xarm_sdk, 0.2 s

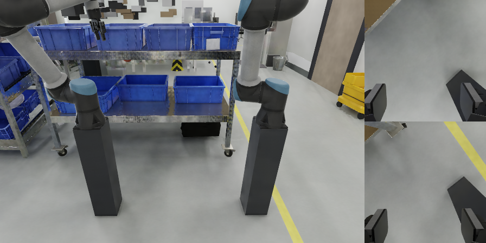R 350 -468 644, 2 -1 -100, -64 -77 -1, 60. L 339 473 618, 9 -9 -99, -70 -71 0, 60. Camera -1045 -3 758, 89 -1 -45, -1 -100 0
right.set_servo_cartesian([350.4, -468.1, 644.5, -179.7, -1.4, -39.4])
right.set_gripper_position(597)
left.set_servo_cartesian([338.9, 472.9, 617.7, 180.0, -7.2, -44.5])
left.set_gripper_position(597)

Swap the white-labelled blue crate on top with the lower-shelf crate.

right.set_servo_cartesian([365.0, -465.3, 649.4, -179.9, -3.5, -37.9])
right.set_gripper_position(599)
left.set_servo_cartesian([344.7, 463.7, 594.7, 179.8, -11.1, -47.4])
left.set_gripper_position(599)
